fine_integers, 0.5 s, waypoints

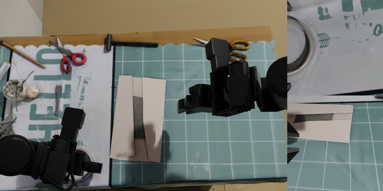R 347 -86 94, 1 43 -90, 0 -90 -43, 19. L 210 208 2, 0 0 -100, -18 -98 0, 107. Camera 160 9 872, 27 2 -96, -1 -100 -2
34699,-8593,9405,-27016,31,-65,1858,20953,20845,249,31284,-2816,33,10660

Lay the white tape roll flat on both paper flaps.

34689,-8594,9398,-27013,41,-91,2014,20900,20763,340,31295,-2810,51,6960
